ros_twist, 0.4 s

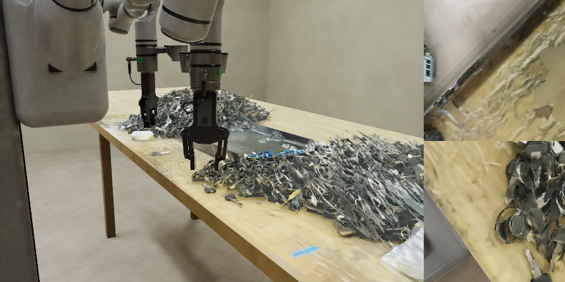R 196 -288 68, -3 -4 -100, 82 -57 0, 39. L 228 114 73, 0 0 -100, -67 -75 0, 31. Camera -143 -946 298, 46 85 -25, 88 -47 0

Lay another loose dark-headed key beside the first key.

right_twist: {linear: {x: 0.033, y: 0.024, z: -0.101}, angular: {x: 0.08, y: -0.04, z: 0.92}}
right_gripper: {position: 0.038}
left_twist: {linear: {x: 0.036, y: 0.198, z: 0.019}, angular: {x: 0.01, y: 0.00, z: -1.64}}
left_gripper: {position: 0.031}
